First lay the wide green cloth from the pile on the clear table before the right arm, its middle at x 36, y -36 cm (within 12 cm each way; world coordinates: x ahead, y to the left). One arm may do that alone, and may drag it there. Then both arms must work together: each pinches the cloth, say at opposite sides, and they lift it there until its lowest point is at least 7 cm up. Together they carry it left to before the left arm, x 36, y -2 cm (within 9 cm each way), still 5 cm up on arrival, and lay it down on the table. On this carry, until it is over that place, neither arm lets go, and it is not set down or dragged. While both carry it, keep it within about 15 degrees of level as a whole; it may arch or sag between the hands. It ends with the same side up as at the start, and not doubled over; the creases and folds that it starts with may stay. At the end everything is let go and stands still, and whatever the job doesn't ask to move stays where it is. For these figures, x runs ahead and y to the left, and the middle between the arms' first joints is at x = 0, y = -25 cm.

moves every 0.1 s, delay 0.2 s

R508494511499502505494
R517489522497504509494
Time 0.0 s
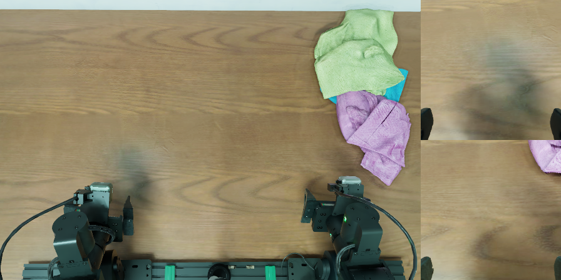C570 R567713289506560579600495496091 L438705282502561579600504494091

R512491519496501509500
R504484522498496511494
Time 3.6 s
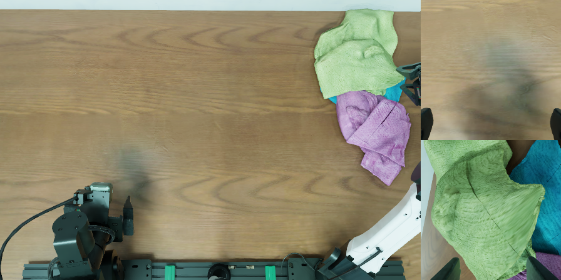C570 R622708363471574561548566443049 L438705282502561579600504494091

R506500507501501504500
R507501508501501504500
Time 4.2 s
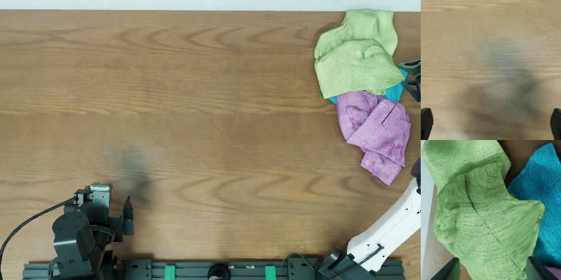C570 R624710366470573561544567441049 L438705282502561579600504494091

R502498502
R502498502
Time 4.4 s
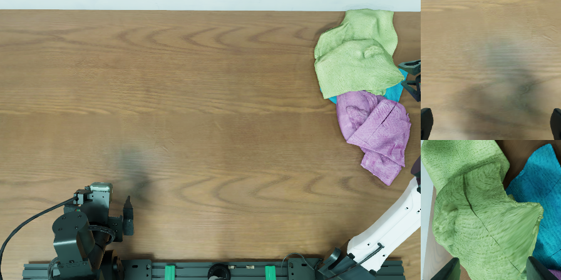C570 R624710367469573561544568441049 L438705282502561579600504494091

R502499502
R502499502
R502498502
R502498502
R502499502
R502498502
R502499502
R502498502
R502498502
R502499502
R502498502
R502498502
R502498502
R502499502
R502499502
R502499502
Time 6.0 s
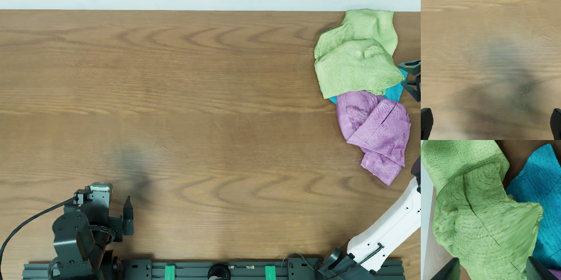C570 R624710367469573561543568441049 L438705282502561579600504494091

R502499502
R502499502
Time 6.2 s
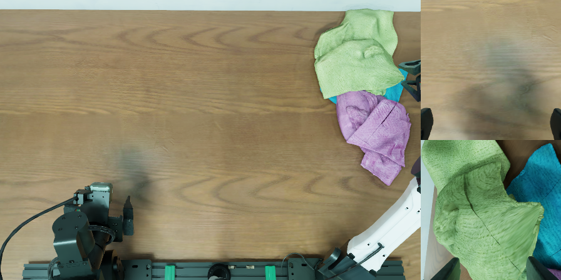C570 R624710367469573561543568441049 L438705282502561579600504494091

R502500502
R502500502
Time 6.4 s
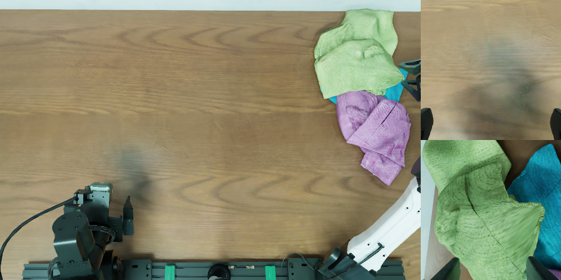C570 R624709367469573561543568441049 L438705282502561579600504494091

R501501502
R501501501
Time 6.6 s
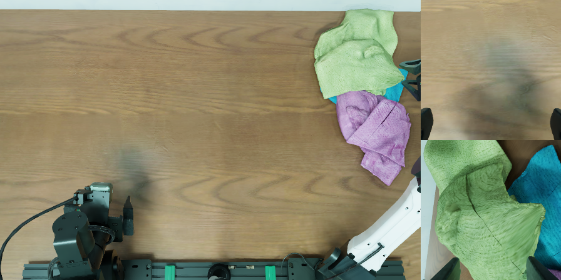C570 R624709367469572562543569441049 L438705282502561579600504494091

hold
hold
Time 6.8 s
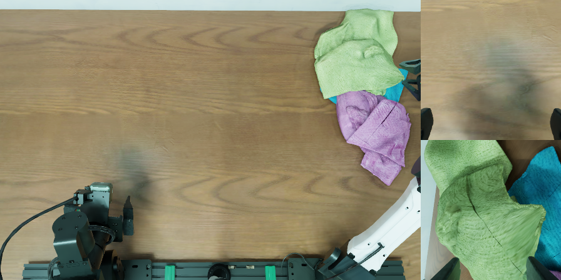C570 R624709367469572562543569441049 L438705282502561579600504494091

R503510496
R506518491
R507527487
R504532485
R500527489
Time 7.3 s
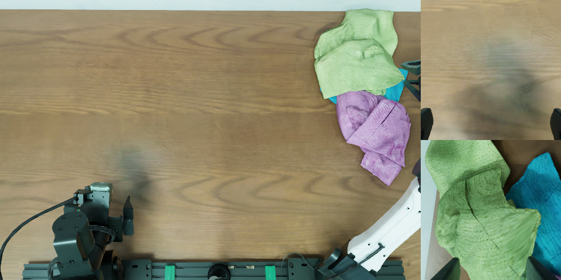C570 R626711366469571563543569442049 L438705282502561579600504494091

R495522497
R492519502
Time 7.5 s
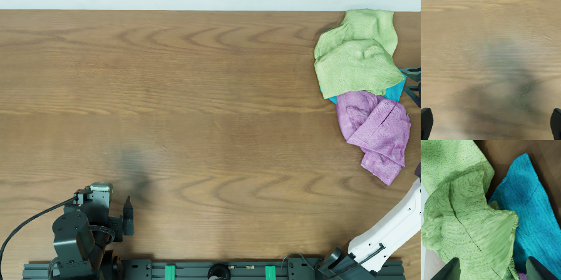C570 R628715364470572563542569441049 L438705282502561579600504494091

R492517503
R491517502
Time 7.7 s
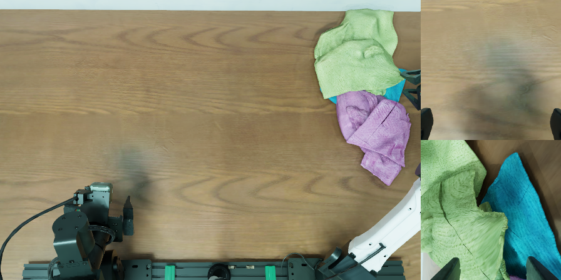C570 R628716364470572563542569441049 L438705282502561579600504494091

R490517502
R489516504
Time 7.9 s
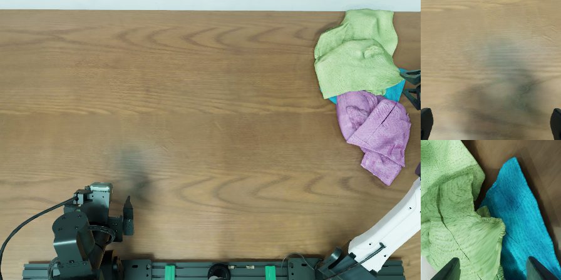C570 R629718365470571563542569442049 L438705282502561579600504494091

R487516504498499502500
R487516504498499502500
